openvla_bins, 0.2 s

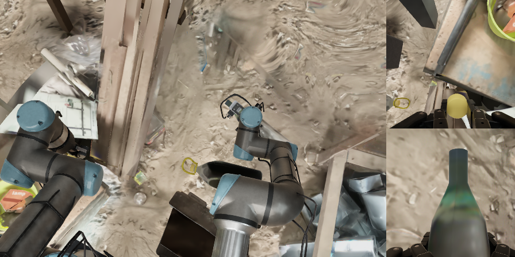R 234 -39 1701, 10 1 99, 63 -77 -6, 75. L -359 75 1201, 1 34 94, -96 -27 10, 31. Camera 1675, 0 -34 -94

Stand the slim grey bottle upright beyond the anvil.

124 112 92 160 117 148 103 168 117 131 128 128 128 1
